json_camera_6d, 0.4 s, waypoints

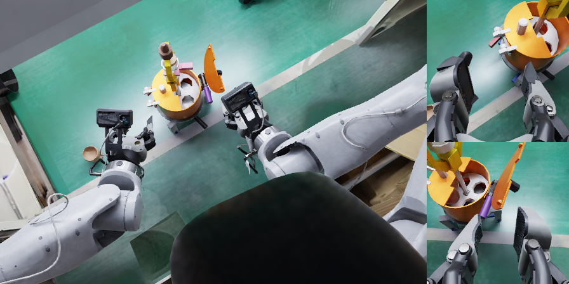R 40 -108 804, -51 -67 54, 83 -55 11, 36. L -182 -52 797, 3 -75 66, 100 4 -1, 51. Camera 1037, 0 -19 -98
{"right": {"position": [0.040, -0.108, 0.804], "rotation": [-0.223, -0.507, -0.833, 0.830, -0.547, 0.111], "gripper": 0.036}, "left": {"position": [-0.182, -0.052, 0.797], "rotation": [0.017, -0.659, -0.752, 0.999, 0.036, -0.009], "gripper": 0.051}}

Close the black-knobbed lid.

{"right": {"position": [0.036, -0.113, 0.809], "rotation": [-0.222, -0.507, -0.833, 0.830, -0.547, 0.111], "gripper": 0.036}, "left": {"position": [-0.181, -0.051, 0.796], "rotation": [0.022, -0.661, -0.750, 0.999, 0.042, -0.008], "gripper": 0.050}}
